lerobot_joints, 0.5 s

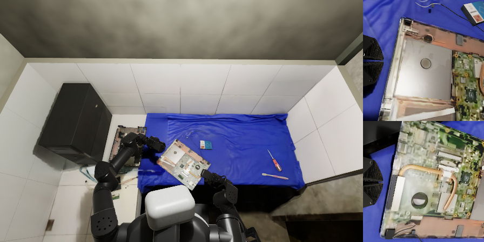R joints 19 -29 11 -129 39 48 64, 322 -210 38, 31 31 -90, 88 -45 15, 0. L joints -56 29 -71 -52 -8 -17 -53, 542 95 38, 8 -51 -86, -85 41 -32, 0. Camera 80 -48 1343, 47 1 -88, 2 -100 0
{"right_j1.pos": 19.1, "right_j2.pos": -29.2, "right_j3.pos": 11.5, "right_j4.pos": -129.3, "right_j5.pos": 39.3, "right_j6.pos": 47.5, "right_j7.pos": 63.7, "right_grip.pos": 0, "left_j1.pos": -55.8, "left_j2.pos": 28.7, "left_j3.pos": -71.0, "left_j4.pos": -51.9, "left_j5.pos": -7.6, "left_j6.pos": -16.7, "left_j7.pos": -53.5, "left_grip.pos": 0}

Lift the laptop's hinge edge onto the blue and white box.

{"right_j1.pos": 18.0, "right_j2.pos": -27.7, "right_j3.pos": 12.7, "right_j4.pos": -124.4, "right_j5.pos": 38.4, "right_j6.pos": 44.5, "right_j7.pos": 60.8, "right_grip.pos": 0, "left_j1.pos": -56.8, "left_j2.pos": 22.8, "left_j3.pos": -72.6, "left_j4.pos": -41.5, "left_j5.pos": -8.3, "left_j6.pos": -19.8, "left_j7.pos": -54.0, "left_grip.pos": 0}
